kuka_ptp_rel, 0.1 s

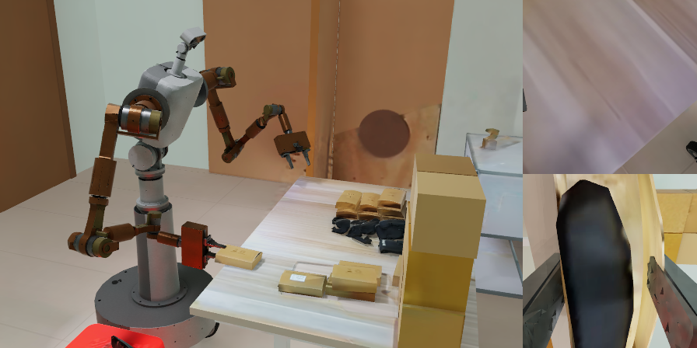R joints 105 -72 -143 -102 -84 78 13, 427 -337 22, 99 -14 -5, 5 -1 100, 32. L joints 55 80 -91 -124 -32 96 12, 586 365 123, 43 -44 -79, -72 -70 0, 84. Base. Camera 921 -1855 892, -21 91 -34, 97 23 0

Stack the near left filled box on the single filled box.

R: PTP_REL {A1 -0.05, A2 -0.01, A3 0.08, A4 -0.01, A5 -0.05, A6 -0.07, A7 0.00}
R: GRIP(31.7)
